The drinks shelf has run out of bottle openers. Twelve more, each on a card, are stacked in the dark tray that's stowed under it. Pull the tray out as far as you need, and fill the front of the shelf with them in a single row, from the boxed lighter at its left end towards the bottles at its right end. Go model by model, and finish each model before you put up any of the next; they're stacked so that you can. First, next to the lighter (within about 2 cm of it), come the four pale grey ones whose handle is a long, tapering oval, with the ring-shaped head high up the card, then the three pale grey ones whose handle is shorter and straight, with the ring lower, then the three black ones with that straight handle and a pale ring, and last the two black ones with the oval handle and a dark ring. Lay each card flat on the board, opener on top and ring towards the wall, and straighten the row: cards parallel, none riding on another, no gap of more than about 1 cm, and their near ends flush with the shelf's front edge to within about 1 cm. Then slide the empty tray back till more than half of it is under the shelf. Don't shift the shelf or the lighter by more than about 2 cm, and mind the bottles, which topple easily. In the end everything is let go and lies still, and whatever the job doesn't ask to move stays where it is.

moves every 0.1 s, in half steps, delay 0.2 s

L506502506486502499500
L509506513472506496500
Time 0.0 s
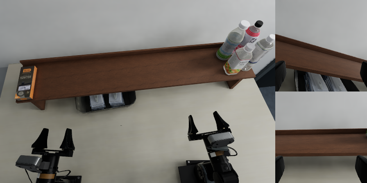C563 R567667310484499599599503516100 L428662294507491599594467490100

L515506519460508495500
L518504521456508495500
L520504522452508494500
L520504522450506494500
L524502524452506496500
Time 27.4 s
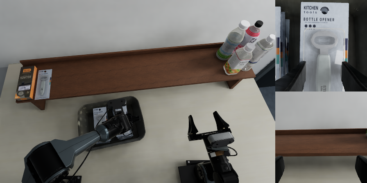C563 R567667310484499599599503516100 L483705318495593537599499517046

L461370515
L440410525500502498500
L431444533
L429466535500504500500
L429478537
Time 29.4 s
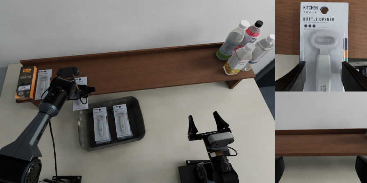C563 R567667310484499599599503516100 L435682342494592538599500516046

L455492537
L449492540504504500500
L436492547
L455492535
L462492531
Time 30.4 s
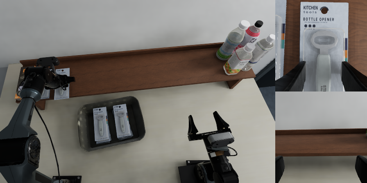C563 R567667310484499599599503516100 L412683354494592538599501514046

L491492513
L493492513
L491492513
L489492513
L491492513
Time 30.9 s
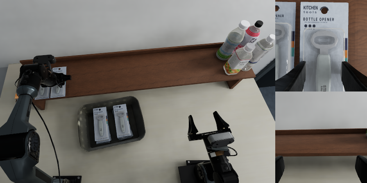C563 R567667310484499599599503516100 L408683357494592538599501514046

L491490513502502498490
L497490510502502498504
L502490506
L506492504502504498490
L506492504
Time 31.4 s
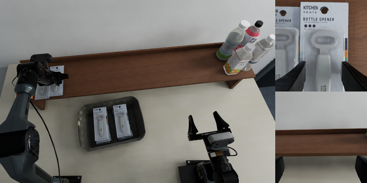C563 R567667310484499599599503516100 L405684358493592538599502514046

L506492504502502498504
L506492504
L506492504
L504494504502502498490
L502496502500502500504
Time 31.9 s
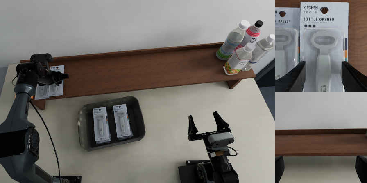C563 R567667310484499599599503516100 L405683359494592538599501513046

hold
hold
L498502500500500500490
hold
L498522502498500500504
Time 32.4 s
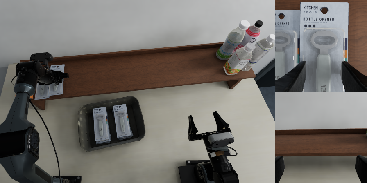C563 R567667310484499599599503516100 L406682359495592539599500512046

L498542502
L498550502496500500500
L498548502
L498530502498500500490
L498514502500500500504
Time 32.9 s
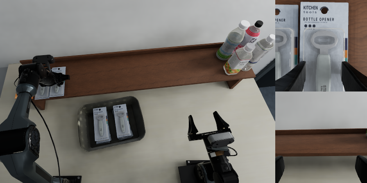C563 R567667310484499599599503516100 L406688359495593537599500512046

L498506502
L498504502500500500490
L498504502
L498504502500500500504
L498504502
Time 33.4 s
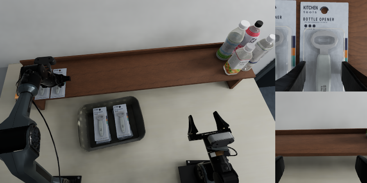C563 R567667310484499599599503516100 L405690359495593536599501512046

L500504500
L500504500500500500514
L500504500500500500512
L502468496504500500507
L505432492506500500500
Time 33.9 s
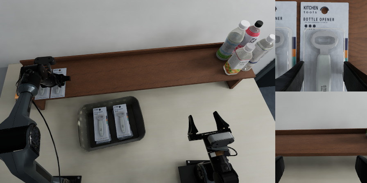C563 R567667310484499599599503516100 L405690359495593536599501512054

L526426474508500501509
L547432458510500499509
L554452450508500499505
L560476444506500498500
L561488442
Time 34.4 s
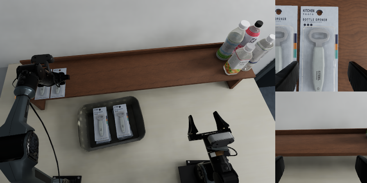C563 R567667310484499599599503516100 L409681356496592540599500512066

L563492439506498498500
L545490457
L545494457504498498500
L550498452504498498500
L559500442504498498500
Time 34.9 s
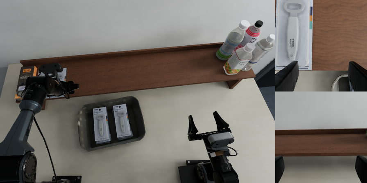C563 R567667310484499599599503516100 L421680344497591541599497512066

L543498457
L543500457506498498500
L548504454506498498500
L558506444506498496500
L543502459506498498500
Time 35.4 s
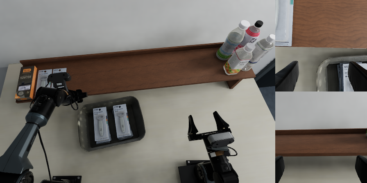C563 R567667310484499599599503516100 L431682335499591542599496513066

L543504457506498498500
L548508454506498498500
L556512444504498496500
L541506459504498496500
L541506459506498496500
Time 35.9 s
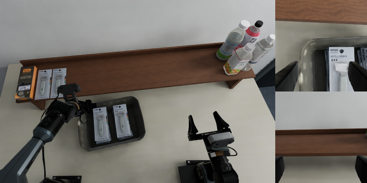C563 R567667310484499599599503516100 L442685324500590543599494514066

L543506457506498498500
L544508455506498496500
L537506461
L526502472
L520500477
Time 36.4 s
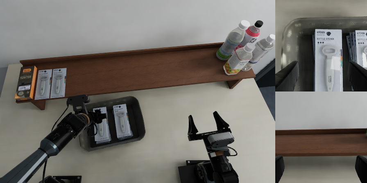C563 R567667310484499599599503516100 L452688315501590544599492514066

L515498481
L513500481
L511500483
L507500483
L505498484502498500500
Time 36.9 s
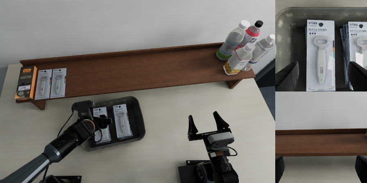C563 R567667310484499599599503516100 L457689311502589545598490514066

L503500484
L503500484
L499498488
L494496494
L492496495
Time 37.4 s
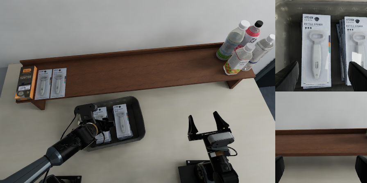C563 R567667310484499599599503516100 L459690308503589546598489515066

L492496495
L492496495
L492496495
L492496497
L496498498
hold
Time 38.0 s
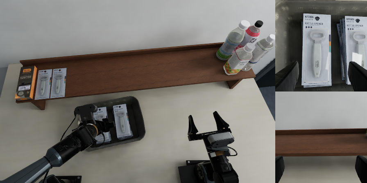C563 R567667310484499599599503516100 L459690308502589546598490515066

hold
hold
hold
L499526516496500504500
L498552532492498505500
L498548530494500506500
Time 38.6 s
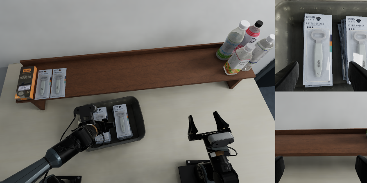C563 R567667310484499599599503516100 L459690308502589546598490515066

L502556532494502506500
L501566536492502505500
L502554528492502505500
L502554520492502505500
L503554512494502506500
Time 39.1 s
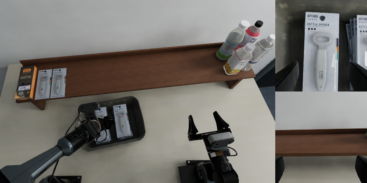C563 R567667310484499599599503516100 L458701313497591540598496518066

L505552510494502504500
L504546506496502502500
L502530504
L502518504
L502510504
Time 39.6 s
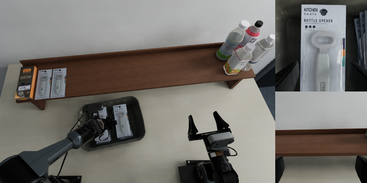C563 R567667310484499599599503516100 L458710314494593536599500516066

L502508504
L500508504
L500508504
L500506502
hold
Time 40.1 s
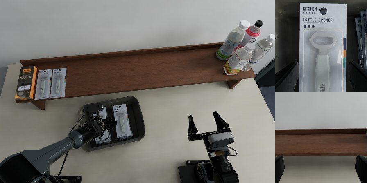C563 R567667310484499599599503516100 L458711314494593536599500516066

hold
hold
L500500500498500502473
L500500500498500502473
L500470500502498498485
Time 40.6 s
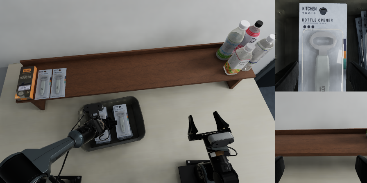C563 R567667310484499599599503516100 L458712314494593536599500516060

L500438500506496494494
L502396500507498492494
L502366500507500492494
L491358513506502494504
L478360524504502496500
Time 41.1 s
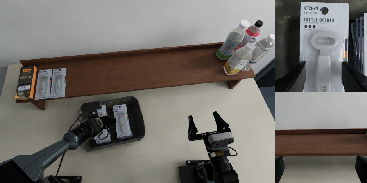C563 R567667310484499599599503516100 L458702315496592538598498517046

L463400543
L456438555
L451462560502504500500
L468480546
L470488548500504502500
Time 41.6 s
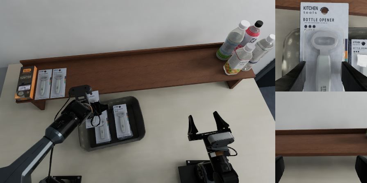C563 R567667310484499599599503516100 L451682323497591540598496518046

L467492558
L459494569500506500500
L468494556
L470492556504506500500
L465492564504506500500
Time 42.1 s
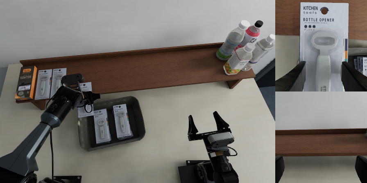C563 R567667310484499599599503516100 L442681334495592539599498517046

L458492575504506500500
L469490558
L472490556
L472490556502504500500
L470490556
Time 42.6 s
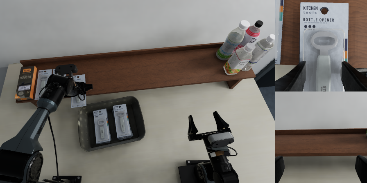C563 R567667310484499599599503516100 L433683346495592538599499515046

L470492546
L479492535
L486490529
L490490523
L492490521
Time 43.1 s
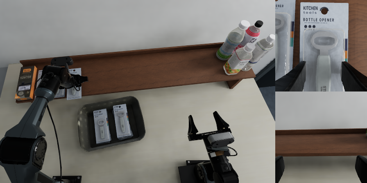C563 R567667310484499599599503516100 L427683355494592538599500514046

L495490518
L495488518
L495488516502502500500
L495488518
L497488514
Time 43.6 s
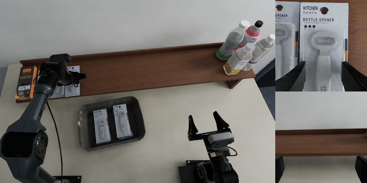C563 R567667310484499599599503516100 L424684359495592538599500514046

L499488508
L502488504
L504488504
L504488504
L504486502502502498490
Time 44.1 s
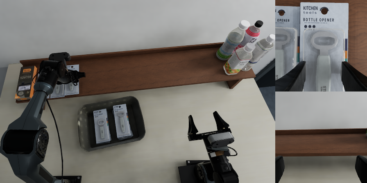C563 R567667310484499599599503516100 L423684361494592538599501514046

L504488502
L502492500502502498504
L502494500
L500496500
L500496500
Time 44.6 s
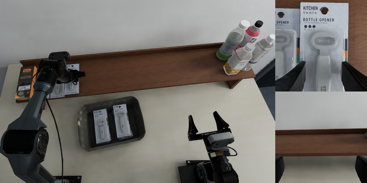C563 R567667310484499599599503516100 L423683361495592538599500513046

hold
hold
hold
hold
hold
hold
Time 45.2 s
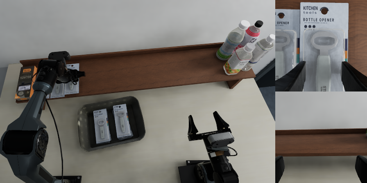C563 R567667310484499599599503516100 L424682361496592539599500512046

hold
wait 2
L500514502
L498530504498500500500
L498536504
L498540504494500502500
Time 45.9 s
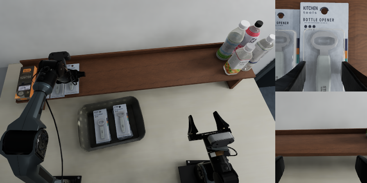C563 R567667310484499599599503516100 L423683361496592539599500512046

L500542502494500502500
L500540502494500502500
L498530502
L498520502
L498514500
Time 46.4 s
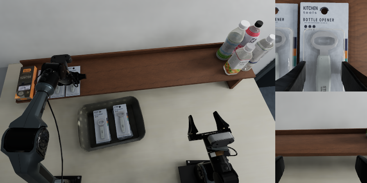C563 R567667310484499599599503516100 L423689361496593538599500512046

L498512500
L498512500496500500490
L498510500
L500508500498500500504
L500508500
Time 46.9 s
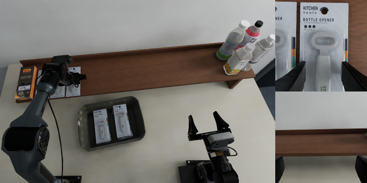C563 R567667310484499599599503516100 L423690361496593537599500512046

L500508500498500500514
L500508500498500500513
L500472498502500500507
L502434496506500500500
L522424480508500501509
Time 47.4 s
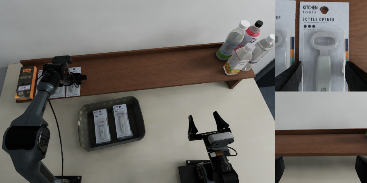C563 R567667310484499599599503516100 L423691362496593536599500512058

L543424463510500499509
L545440463508500499505
L556466454
L560482446502498498500
L565488443
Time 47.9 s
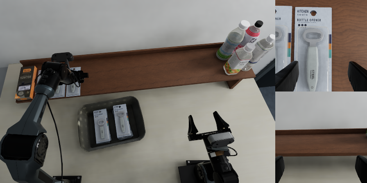C563 R567667310484499599599503516100 L429680358496591540599499512066

L566488445504496496500
L568488447506496496500
L566490449506496496500
L568494447506498496500
L568496447506498494500
